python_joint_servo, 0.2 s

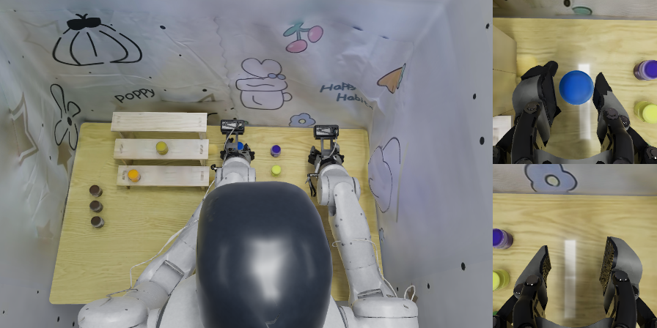R joints -76 -74 78 -102 -78 15 54, 524 -237 110, 76 -1 -64, 0 -100 1, 55. L joints 61 -96 -55 -83 89 34 -58, 534 26 111, 71 -1 -71, -2 -100 0, 35. Camera 28 10 1288, 36 -1 -93, -1 -100 0
right.servo_j([-1.328, -1.292, 1.354, -1.781, -1.356, 0.268, 0.934])
right.gripper.move(0.055)
left.servo_j([1.066, -1.669, -0.964, -1.443, 1.562, 0.586, -1.011])
left.gripper.move(0.035)

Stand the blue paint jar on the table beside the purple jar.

right.gripper.move(0.054)
left.servo_j([1.011, -1.773, -0.971, -1.198, 1.519, 0.593, -0.845])
left.gripper.move(0.022)
